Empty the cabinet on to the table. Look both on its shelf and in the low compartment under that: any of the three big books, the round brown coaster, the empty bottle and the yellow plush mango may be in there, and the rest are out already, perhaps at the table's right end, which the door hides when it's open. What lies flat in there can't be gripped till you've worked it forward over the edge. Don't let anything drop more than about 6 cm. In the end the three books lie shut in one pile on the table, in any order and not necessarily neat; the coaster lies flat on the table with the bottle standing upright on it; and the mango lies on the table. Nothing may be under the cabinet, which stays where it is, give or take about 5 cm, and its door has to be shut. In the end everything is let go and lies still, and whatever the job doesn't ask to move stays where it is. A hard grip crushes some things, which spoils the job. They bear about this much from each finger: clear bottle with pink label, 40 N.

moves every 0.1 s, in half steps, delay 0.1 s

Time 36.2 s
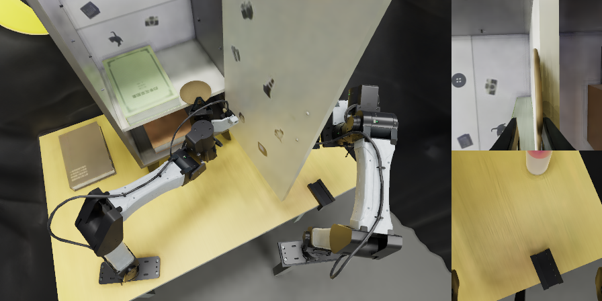C560 R575670357495589545600502507098 L478656387486500599500600500014

L511514517
L507512514
L504508509
L502502502498500500491
L502500500498500500491
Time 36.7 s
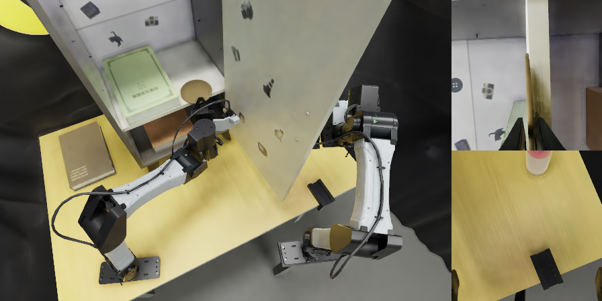C560 R575670357495589545600502507098 L479658389487501599498600499003

hold
L500502498
L501488494
L502474492
L502474492
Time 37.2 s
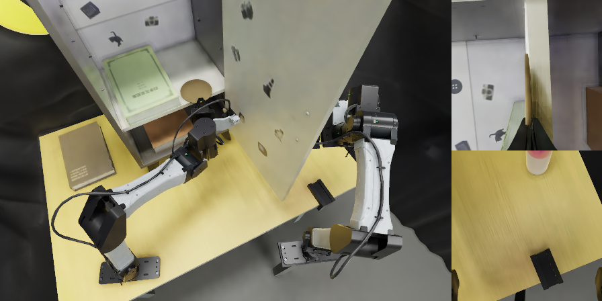C560 R575670357495589545600502507098 L479658389487502599497600498003

L500480492
L500490492
L500492492
L500490492
L500488492
